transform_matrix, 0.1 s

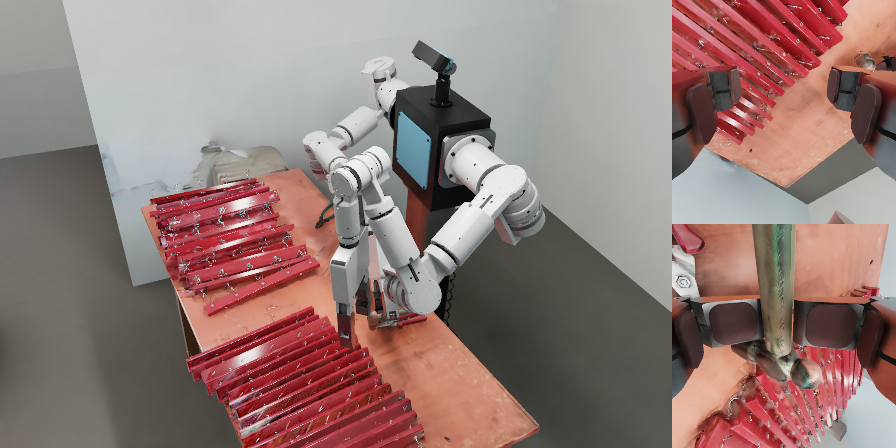R 296 337 55, 10 62 -78, 15 76 63, 0. L 436 430 204, -9 -2 -100, -67 -73 7, 102. Camera 871 1474 1298, -28 -78 -56, -94 34 0
right matrix: -0.984 0.149 0.099 0.296 0.178 0.761 0.624 0.337 0.018 0.631 -0.775 0.055; gripper: 0.000
left matrix: 0.733 -0.675 -0.086 0.436 -0.679 -0.734 -0.023 0.430 -0.048 0.075 -0.996 0.204; gripper: 0.102

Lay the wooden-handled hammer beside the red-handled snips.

right matrix: -0.984 0.144 0.101 0.295 0.176 0.765 0.619 0.337 0.011 0.627 -0.779 0.051
left matrix: 0.733 -0.675 -0.086 0.436 -0.679 -0.734 -0.023 0.430 -0.048 0.076 -0.996 0.204
